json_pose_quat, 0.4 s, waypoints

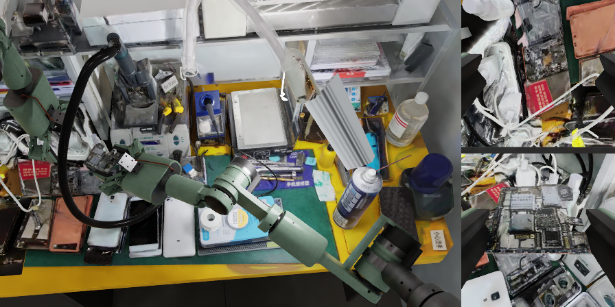R 451 283 140, 40 84 -38, 92 -39 10, 63. L 457 378 193, 2 2 -100, -100 8 -2, 73. Camera 12 -50 941, 52 6 -85, 11 -99 0
{"right": {"position": [0.451, 0.283, 0.140], "rotation": [0.273, -0.677, -0.481, -0.487], "gripper": 0.063}, "left": {"position": [0.457, 0.378, 0.193], "rotation": [0.014, -0.679, 0.734, 0.001], "gripper": 0.073}}

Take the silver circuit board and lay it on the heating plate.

{"right": {"position": [0.510, 0.150, 0.214], "rotation": [0.163, -0.670, -0.353, -0.632], "gripper": 0.058}, "left": {"position": [0.457, 0.378, 0.192], "gripper": 0.075}}
